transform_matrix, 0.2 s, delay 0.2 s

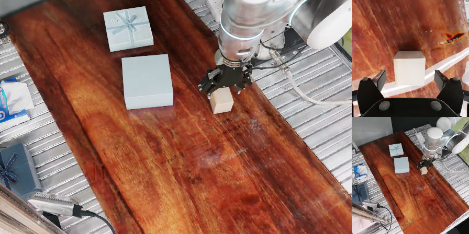R 232 140 69, 0 0 -100, -96 29 0, 82. Camera 630 549 998, -23 -39 -89, -89 46 2
matrix: -0.291 -0.957 -0.002 0.232 -0.957 0.291 0.003 0.140 -0.002 0.003 -1.000 0.069; gripper: 0.082

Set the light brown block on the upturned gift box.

matrix: -0.289 -0.957 -0.004 0.232 -0.957 0.289 -0.002 0.140 0.003 0.003 -1.000 0.050; gripper: 0.078
